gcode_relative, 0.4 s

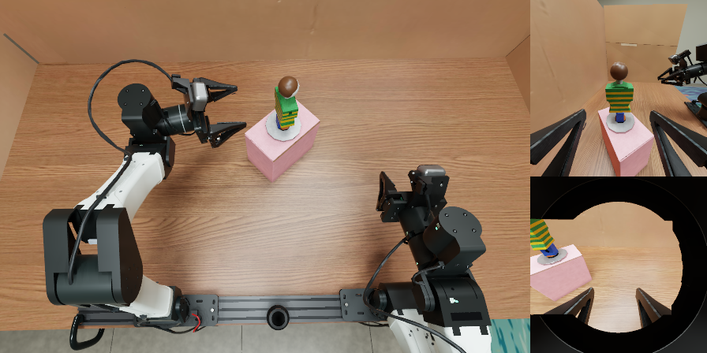R 254 -247 223, 94 1 -34, 1 -100 -1, 60. L 400 83 272, 21 -98 2, -98 -21 -3, 86. Camera 55 32 784, 35 -1 -94, -3 -100 0

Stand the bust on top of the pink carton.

T1 G91 G1 X0.0 Y0.0 Z0.0 A0.0 B0.0 C0.0 S60.2
T2 G91 G1 X-1.6 Y10.7 Z3.3 A0.1 B-0.3 C0.4 S86.7
